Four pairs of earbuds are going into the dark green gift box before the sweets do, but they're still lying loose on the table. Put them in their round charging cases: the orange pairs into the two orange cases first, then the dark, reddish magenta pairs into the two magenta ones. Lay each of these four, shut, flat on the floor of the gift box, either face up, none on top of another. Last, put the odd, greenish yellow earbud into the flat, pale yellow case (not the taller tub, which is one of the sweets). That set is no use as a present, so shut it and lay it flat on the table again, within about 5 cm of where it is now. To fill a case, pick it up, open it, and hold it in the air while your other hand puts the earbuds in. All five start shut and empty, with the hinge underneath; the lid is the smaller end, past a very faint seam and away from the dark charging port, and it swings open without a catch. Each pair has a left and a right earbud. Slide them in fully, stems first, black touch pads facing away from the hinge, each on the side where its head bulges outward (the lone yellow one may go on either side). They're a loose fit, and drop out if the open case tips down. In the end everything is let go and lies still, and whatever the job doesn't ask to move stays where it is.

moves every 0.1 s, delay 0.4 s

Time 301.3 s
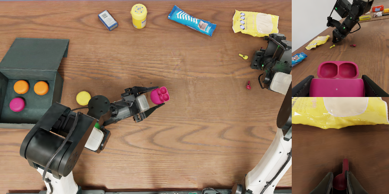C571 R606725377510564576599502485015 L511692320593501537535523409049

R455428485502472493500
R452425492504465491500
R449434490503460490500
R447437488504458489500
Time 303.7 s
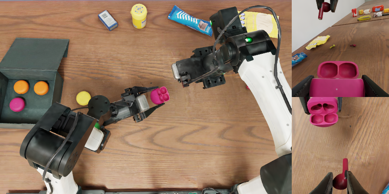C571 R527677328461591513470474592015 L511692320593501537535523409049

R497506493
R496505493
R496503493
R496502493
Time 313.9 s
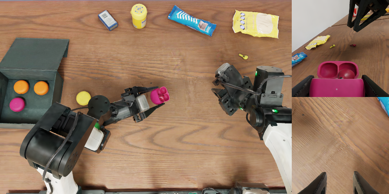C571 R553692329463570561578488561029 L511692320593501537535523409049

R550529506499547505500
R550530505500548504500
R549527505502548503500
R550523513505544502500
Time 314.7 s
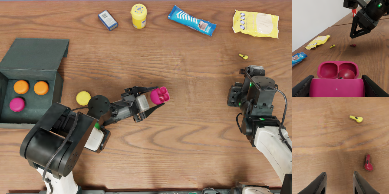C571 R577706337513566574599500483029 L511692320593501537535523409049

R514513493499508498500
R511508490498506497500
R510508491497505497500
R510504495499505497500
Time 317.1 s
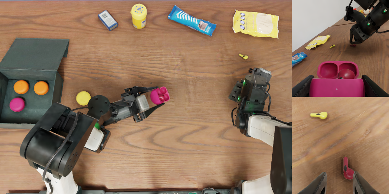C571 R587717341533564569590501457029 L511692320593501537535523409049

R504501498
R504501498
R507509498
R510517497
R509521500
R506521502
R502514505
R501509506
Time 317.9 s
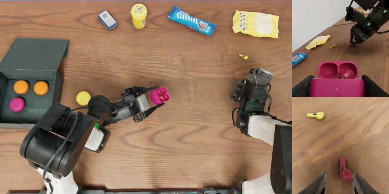C571 R589718341534564569589501455029 L511692320593501537535523409049

R499502506501497499500
R499501505501497499500
R498501504500497499500
R498501503
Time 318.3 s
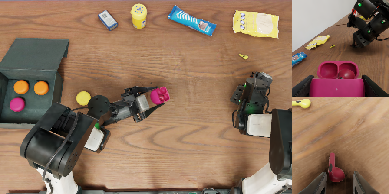C571 R591725340536565567588501453029 L511692320593501537535523409049

R498501503
R498501503
R498501503
R498501503
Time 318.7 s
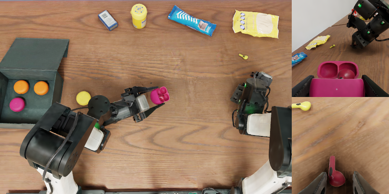C571 R592725341536564568588501453029 L511692320593501537535523409049

R498501503
R498501503
R498501502
R499501502
R499501502
R499501502500499501495
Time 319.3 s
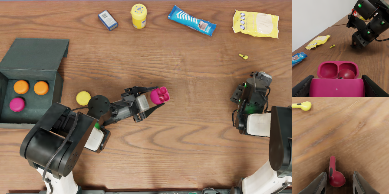C571 R592725341536563568588500453029 L511692320593501537535523409049

R499501502500499501495
R499501501499500501491
R499501501499500500491
R500501500499500500491
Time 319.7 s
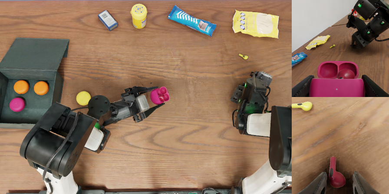C571 R591725341536563569589500454028 L511692320593501537535523409049

R501501500499501500492
R501501499499501499493
R501501499499501499495
R501501499499501499495
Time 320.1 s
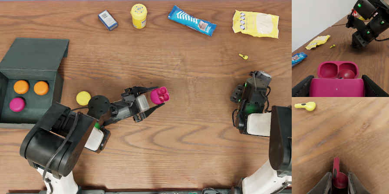C571 R591725342534564569590501455018 L511692320593501537535523409049

R496471508504501499506
R490442516508501499500
R482430513507490499500
R475424514508479499500
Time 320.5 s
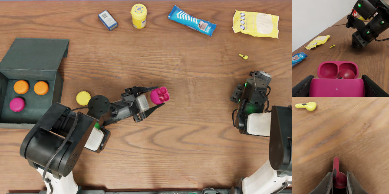C571 R591725342533564569590501456015 L511692320593501537535523409049

R469436507503469498500
R463447503499462497500
R462450503498459496500
R460448503499457496500
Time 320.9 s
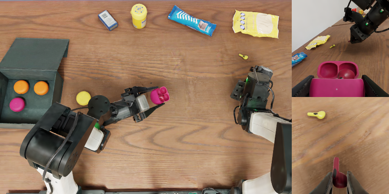C571 R588718342532566568591500458015 L511692320593501537535523409049

R458447503501456495500
R457449502502456495500
R456455501501456494500
R456461500500456494500
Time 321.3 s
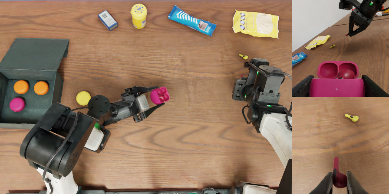C571 R578704339505574567600498494015 L511692320593501537535523409049

R455463499500455493500
R454466498500455492500
R454465498503455492500
R455464498504456492500
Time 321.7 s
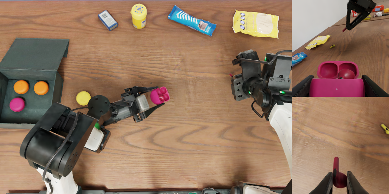C571 R566694337481580556594498535015 L511692320593501537535523409049

R455467496505457491500
R455468496505457491500
R456471495506457491500
R457472495507458491500
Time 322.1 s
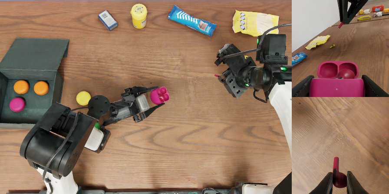C571 R555688334466586539573498568015 L511692320593501537535523409049

R457476493508458491500
R457478493508459490500
R454488493508463491500
R451496493508467492500
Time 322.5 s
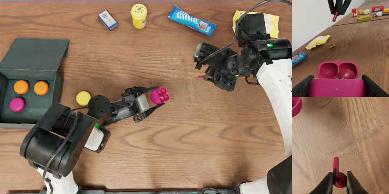C571 R540679331460590517531495595015 L511692320593501537535523409049

R465512488504479494500
R479524485501489496500
R493523489498496497500
R500516491497499497500
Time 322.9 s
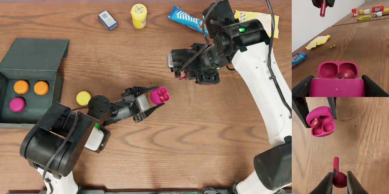C571 R526675329463593506493491599015 L511692320593501537535523409049

R499504496
R498503496
R498503496
R498503496
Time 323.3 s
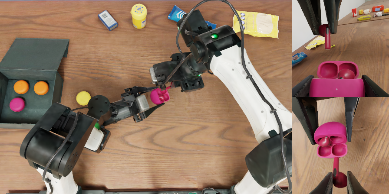C571 R517682325467594499475492596015 L511692320593501537535523409049

R498503496
R498502496
R498502496
R499501496
R499501497
R499501497
R499500497
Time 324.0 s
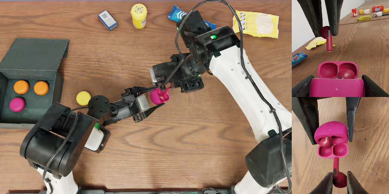C571 R517683325467594499474492596015 L511692320593501537535523409049

R499500497
R499500497
R499500497
R499500497
R499499498
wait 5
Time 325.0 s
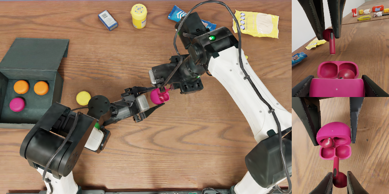C571 R517683324468595498474493596015 L511692320593501537535523409049

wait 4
R498500499500501500500
R496503498
R494505498499502500500
R494506497499503500500
R494506498499503500500
R495507497498503500500
R497503498499503500500
R499502499
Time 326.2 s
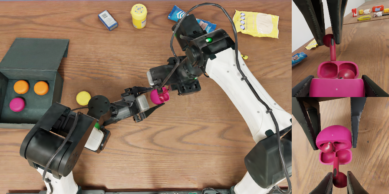C571 R515685323468595498474493596015 L511692320593501537535523409049

hold
hold
hold
hold
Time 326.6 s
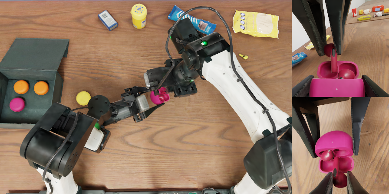C571 R514687323468595498476494597015 L511692320593501537535523409049

R499500500
R498501500
R497502499
R496502498
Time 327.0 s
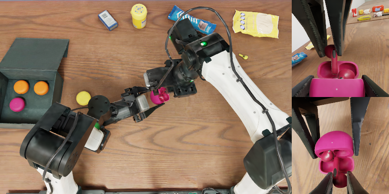C571 R514687323468595498477494597015 L511692320593501537535523409049

R496501497
R496500497
R498500498
hold
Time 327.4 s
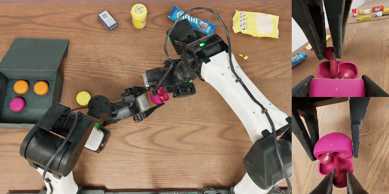C571 R513688323468595498477494597015 L511692320593501537535523409049

hold
hold
hold
hold
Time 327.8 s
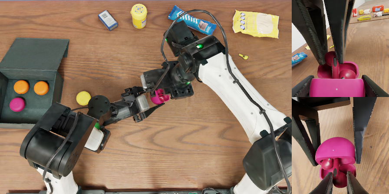C571 R512688322468595498477494597015 L511692320593501537535523409049

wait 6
R498499499500499501500
R495498497
R495498497
R496499498
R498499499
R497499499
R497499499
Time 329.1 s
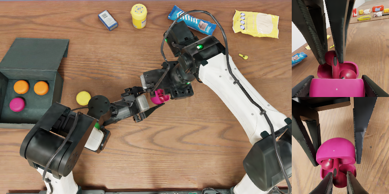C571 R512688322468595498477494597015 L511692320593501537535523409049

R496499499
R496501499
R496502499500499501500
R495503500
R496504499
R496504499
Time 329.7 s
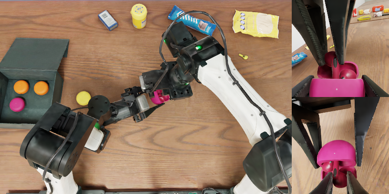C571 R511688321468595499477494597015 L511692320593501537535523409049

R497505499499499501500
R497504499
R498504499
R498503499
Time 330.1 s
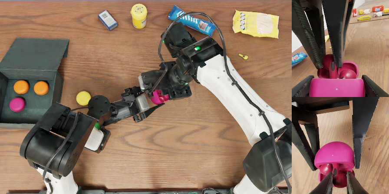C571 R510688322468595500476493597015 L511692320593501537535523409049

R498503499
R498503499
R498503499
R498503499
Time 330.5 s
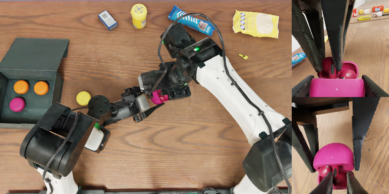C571 R510689322467595500476492597015 L511692320593501537535523409049

R498503499
R498503499
R498503499
R499503499
R499503499
R499502499
R499502499
R499502499
R499502499
R499502499
R499502499
R499502499
R499502500
R499502500
R499502500
R499502500
R499502500
R499502500
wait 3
R497492507503500501514
R494483513506500503505
R494484513506500503500
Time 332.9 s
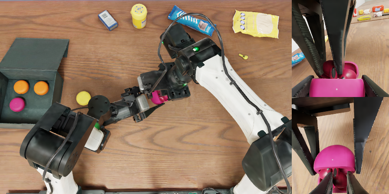C571 R510689321467594498476493597015 L511692320593501537535523409049

R496486511505500502495
R505488502505496508500
R512487496505491514500
R515482494506487519500
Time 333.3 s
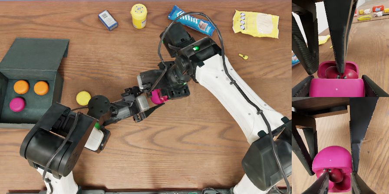C571 R509688322466594499476492597023 L511692320593501537536523409049

R515473497509486522500
R512476501508488519495
R513484500504491515495
R517499501500492514492
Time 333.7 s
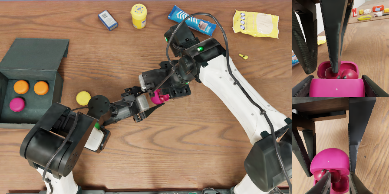C571 R510688322458591498472489596020 L511692320593501537536523409049

R521511501496493514493
R519521501494493514495
R516526502494494514495
R505520499496494514495
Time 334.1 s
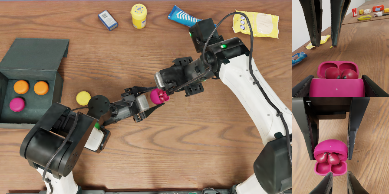C571 R514684324442581498467479592014 L511692320593501537536523409049

R497513498498495513500
R491510498498496512500
R491510499498497511500
R491511499497498511506
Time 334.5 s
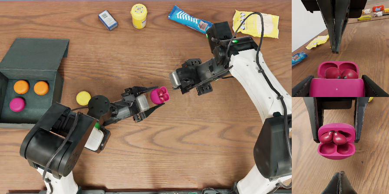C571 R520691325432572489465481592001 L511692320593501537536523409049

R491511498496498511500
R495507499497499508500
R498503499499499505500
hold
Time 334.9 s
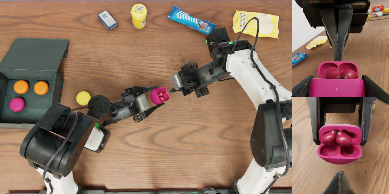C571 R517695324424563484464480591000 L511692320593501537536523409049

hold
hold
R502501501
R502501500
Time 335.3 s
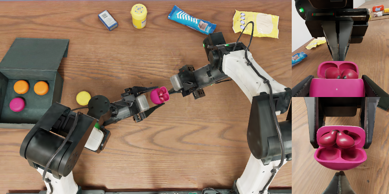C571 R515697324420556481464480591000 L511692320593501537536523409049

hold
R502501500
hold
hold
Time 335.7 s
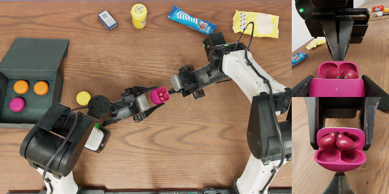C571 R515697324419556480463479591000 L511692320593501537536523409049

hold
R502500501
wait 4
R498496499499500502500
R495492497498500505500
R494488496498500508500
R494485495497500510500
R494482493497499511500
R492480492496499513500
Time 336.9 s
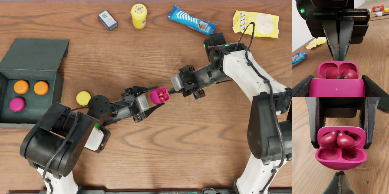C571 R515697324419555481464479591000 L511692320593501537536523409049

R490480492497499513500
R489480493497499512500
R488482492497498510500
R488484491497498509500
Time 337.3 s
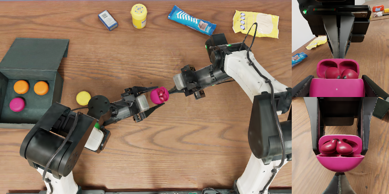C571 R515695323416550480466479592000 L511692320593501537536523409049

R487487492498497507500
R488489492498497505500
R489492493498497504500
R489493493498497503500
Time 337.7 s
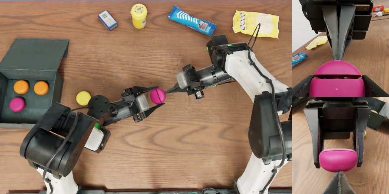C571 R514690322411540479469478592000 L511692320593501537536523409049

R493492495499499504500
R498490496499500505500
R504488497496502505500
R510487499493504505500
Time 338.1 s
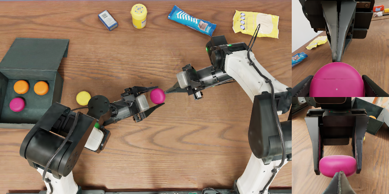C571 R513688321409536479469477592000 L511692320593501537536523410049

R508490501496504503500
R504494503499502502500
R500495501
R499496500
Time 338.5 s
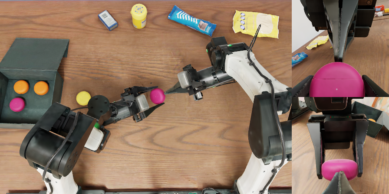C571 R513687320408533478471480593000 L511692320593501537536523410049

R499496500
R499496501
R499496501
R499496501
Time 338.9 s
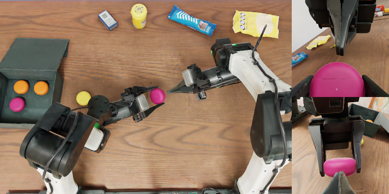C571 R515686320407530480473482595000 L511692320593501537536523410049

R499496501
R499496501
R499496501
R499496501
R499496501
R499497502
R499497502
R499498502
R499498502
